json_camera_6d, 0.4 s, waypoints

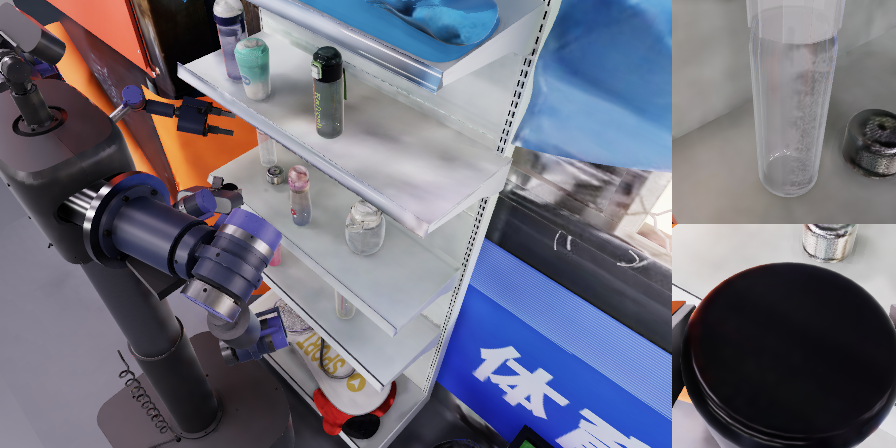R -322 -100 1502, 20 -25 95, 97 16 -16, 58. L -361 -344 1710, 95 16 27, 7 74 -67, 90. Camera 1601, 0 -67 -75
{"right": {"position": [-0.322, -0.100, 1.502], "rotation": [0.116, -0.954, -0.277, 0.974, 0.164, -0.157], "gripper": 0.058}, "left": {"position": [-0.361, -0.344, 1.710], "rotation": [0.308, -0.655, -0.690, 0.068, 0.738, -0.671], "gripper": 0.090}}

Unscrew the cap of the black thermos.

{"right": {"position": [-0.326, -0.108, 1.501], "rotation": [0.117, -0.954, -0.275, 0.974, 0.165, -0.157], "gripper": 0.019}, "left": {"position": [-0.358, -0.342, 1.708], "rotation": [0.313, -0.651, -0.691, 0.062, 0.740, -0.669], "gripper": 0.090}}
